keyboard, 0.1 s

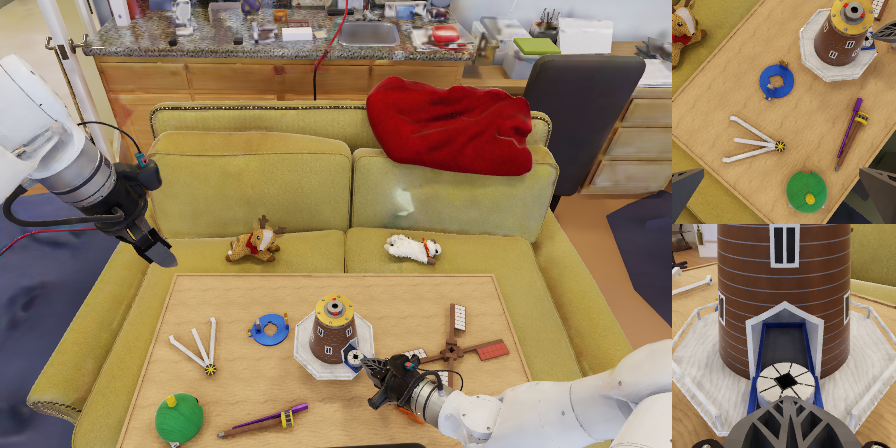R 81 890 509, -66 37 65, 70 0 71, 0. L -279 514 503, 27 94 22, 64 0 -77, 87. Camera 979, 1 68 74, 100 -2 0

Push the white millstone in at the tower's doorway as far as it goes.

R> a2 w2
